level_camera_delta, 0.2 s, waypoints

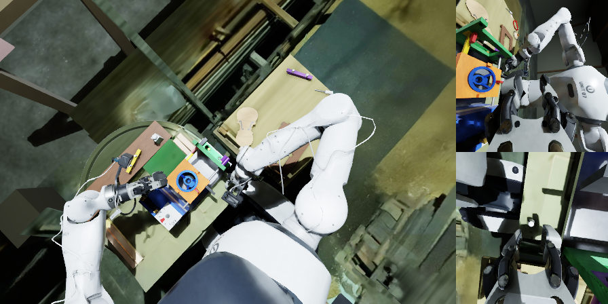R 28 1035 -55, -26 84 -47, -84 4 55, 39. L -214 776 -15, 93 18 32, 25 -95 -20, 32. Camera 1132, 0 99 10, 100 0 0

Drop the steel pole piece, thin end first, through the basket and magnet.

R498510494500500501499 L500500501500500500500
